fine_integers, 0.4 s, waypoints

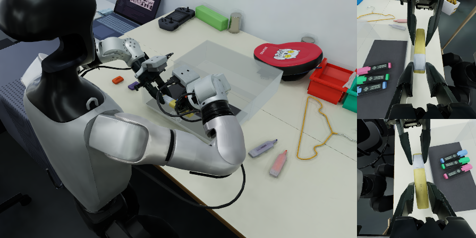R 268 -31 125, 3 65 -76, 100 -9 -3, 24. L 267 29 122, 3 -81 -59, -100 -7 4, 23. Camera -181 -432 667, 53 48 -70, 68 -74 0
26754,-3103,12462,-18945,-17184,-6701,2406,26718,2881,12174,17257,-15793,8372,2275

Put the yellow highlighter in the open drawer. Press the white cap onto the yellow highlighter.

26066,-2619,13243,-18313,-17790,-6550,584,26123,2697,13080,16840,-16282,8313,744
